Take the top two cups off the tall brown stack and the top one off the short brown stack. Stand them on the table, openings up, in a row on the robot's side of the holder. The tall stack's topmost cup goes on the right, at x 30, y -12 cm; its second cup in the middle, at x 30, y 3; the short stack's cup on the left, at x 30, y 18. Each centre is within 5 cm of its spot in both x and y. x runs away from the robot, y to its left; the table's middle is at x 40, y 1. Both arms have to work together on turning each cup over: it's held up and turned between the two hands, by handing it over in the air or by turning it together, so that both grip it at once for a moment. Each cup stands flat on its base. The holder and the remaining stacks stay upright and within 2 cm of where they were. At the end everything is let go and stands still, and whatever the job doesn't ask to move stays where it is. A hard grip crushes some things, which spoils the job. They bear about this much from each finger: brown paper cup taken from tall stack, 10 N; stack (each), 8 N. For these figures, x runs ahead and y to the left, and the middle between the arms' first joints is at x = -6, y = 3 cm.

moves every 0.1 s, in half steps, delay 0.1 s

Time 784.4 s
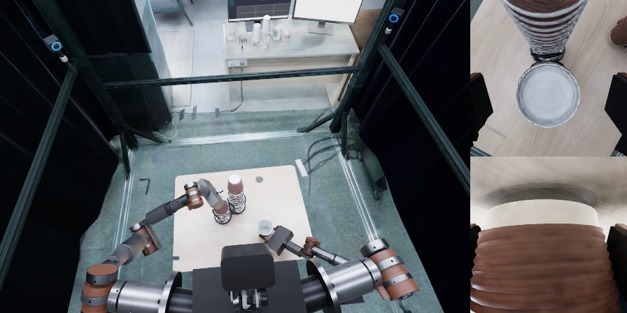C558 R531874355435551555435500424069e641798285 L472809380533592523557500418072e388778330

R500506500
R500506500
hold
R500502500
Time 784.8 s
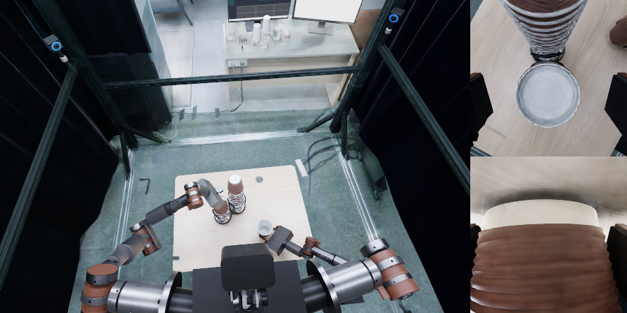C558 R531875355435551556435500424069e640798285 L472809380533592523557500418072e388778330

R500504502
R500506500
R500500500
R500500500
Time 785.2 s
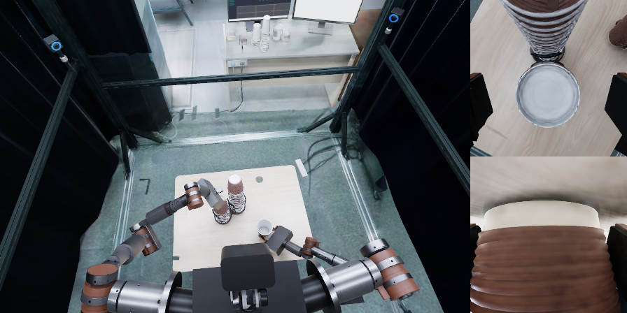C558 R531875355434551556435500424069e640798285 L472809380533592523557500418072e388778330

hold
hold
R500500500500500500504 L498508500
L498514502
R502498498 L498526502
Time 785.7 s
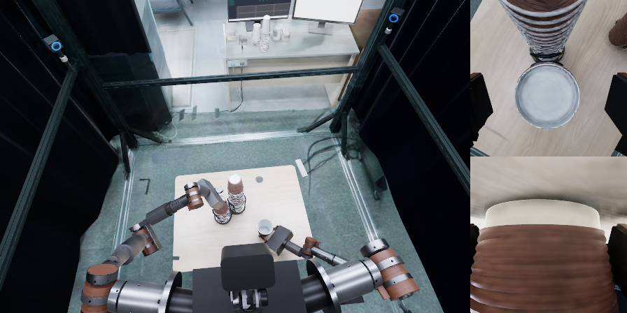C558 R531875355435551556435500424072e640798285 L472810380533591523557500418072e388779329

R506498495 L498536500
R517498485 L498538498
R528500476 L500534500
R537492469 L498526500e506518480
